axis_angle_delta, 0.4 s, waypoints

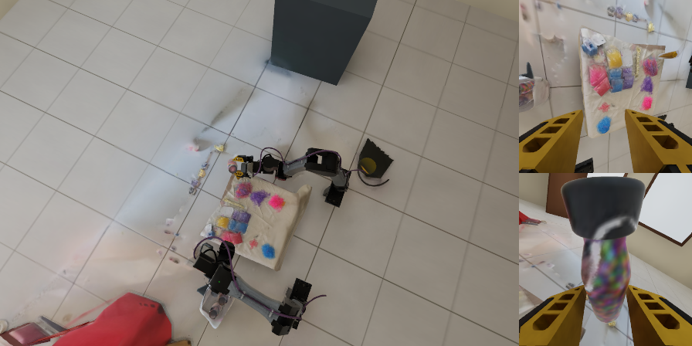R 530 -158 151, 95 32 -2, 29 -85 44, 47. L 400 212 185, 20 -35 -91, 0 -93 36, 49. Camera 292 104 1285, 10 -24 -97, -92 -40 1

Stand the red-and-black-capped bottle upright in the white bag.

right position: -5.1 11.3 1.3; rotation: -0.59 -0.37 -0.72 13.1; gripper: 0.3
left position: 1.4 -10.0 7.8; rotation: -0.95 -0.28 0.13 12.1; gripper: 4.8
